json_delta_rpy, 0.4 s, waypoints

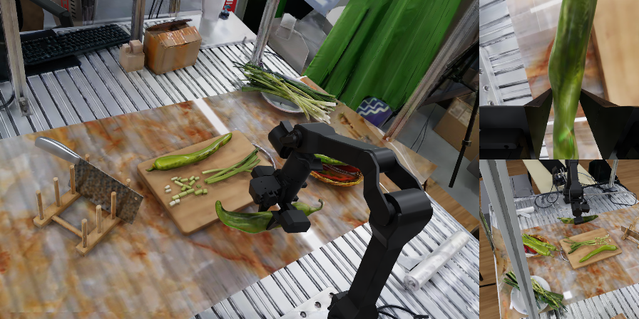R 299 -33 71, -5 23 -97, 97 -22 -11, 38. Camera -28 479 804, 48 -53 -69, -55 -80 23

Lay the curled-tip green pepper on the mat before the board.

{"arm": {"position": {"x": -11.3, "y": 22.4, "z": -37.6}, "rotation": {"roll": -0.1, "pitch": 0.6, "yaw": 0.3}, "grip": 0.38}}
